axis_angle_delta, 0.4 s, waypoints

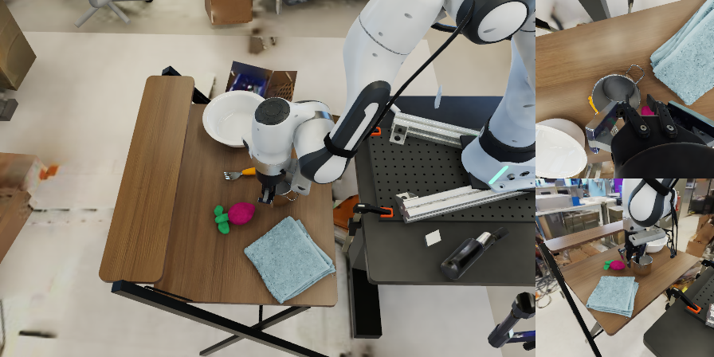R 571 117 51, 0 0 -100, 18 98 0, 45. Camera 546 689 1057, 3 -53 -85, -100 -6 0

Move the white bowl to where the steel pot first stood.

position: -0.1 -0.5 3.8; rotation: 0.73 0.68 -0.05 0.4; gripper: 4.4
